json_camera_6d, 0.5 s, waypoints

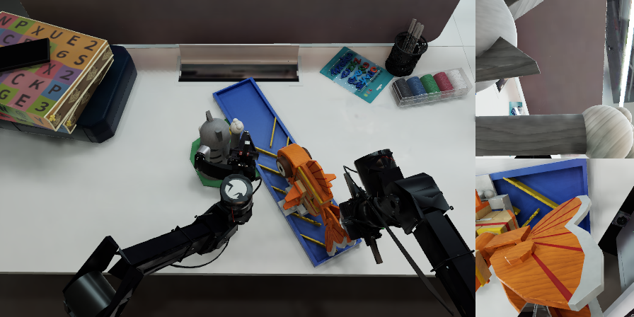R 214 128 792, -17 30 94, 28 93 -25, 0. L 16 -48 868, 9 -86 51, 12 -50 -86, 0. Camera 938, -2 -47 -88
{"right": {"position": [0.214, 0.128, 0.792], "rotation": [0.943, -0.222, 0.246, 0.283, 0.927, -0.247], "gripper": 0.000}, "left": {"position": [0.016, -0.048, 0.868], "rotation": [-0.988, -0.141, -0.056, 0.120, -0.496, -0.860], "gripper": 0.000}}

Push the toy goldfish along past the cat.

{"right": {"position": [0.214, 0.128, 0.791], "rotation": [0.944, -0.222, 0.246, 0.283, 0.927, -0.247], "gripper": 0.000}, "left": {"position": [0.011, -0.052, 0.864], "rotation": [-0.991, -0.124, -0.056, 0.110, -0.490, -0.865], "gripper": 0.000}}
